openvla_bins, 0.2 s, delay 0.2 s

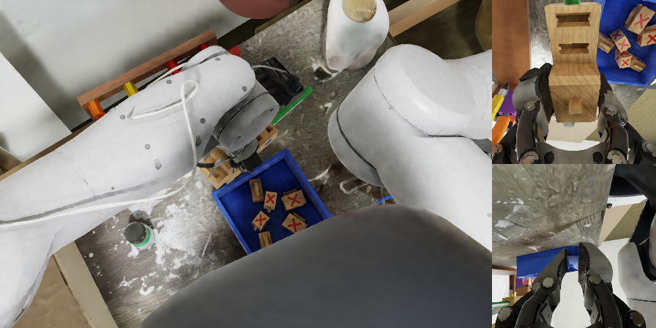R 271 32 979, -40 52 75, 41 84 -36, 11. L -17 -18 917, 2 22 98, 67 72 -17, 45. Camera 1022, 0 -21 -98

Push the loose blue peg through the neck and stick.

117 127 123 116 134 152 0 129 129 128 128 128 128 0
